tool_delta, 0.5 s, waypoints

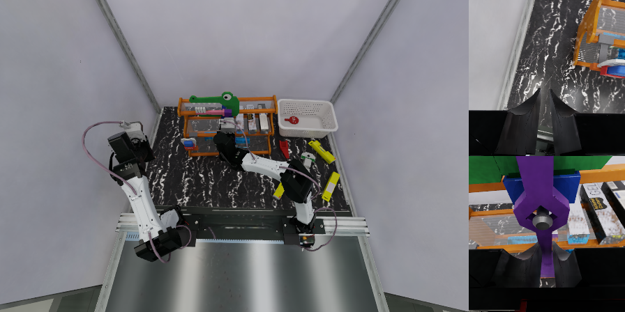R -41 739 559, 1 14 99, 100 2 -1, 16. L -373 678 409, -16 57 81, 98 -1 20, 15. Camera 975, -1 87 49, 100 1 0

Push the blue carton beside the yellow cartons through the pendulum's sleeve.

R471504505499495492484 L500500500500500500499
